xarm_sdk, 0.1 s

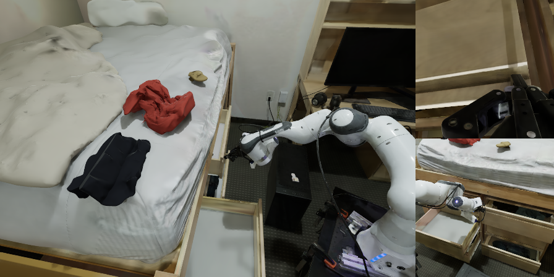R 772 -153 -451, 71 16 -69, -18 98 4, 0. Camera 340 667 484, 43 -62 -65, -82 -57 0
arm.set_servo_cartesian([772.5, -153.0, -451.4, 176.7, 46.2, -172.0])
arm.set_gripper_position(0)

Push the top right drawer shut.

arm.set_servo_cartesian([833.7, -133.6, -457.5, 179.7, 52.7, -171.1])
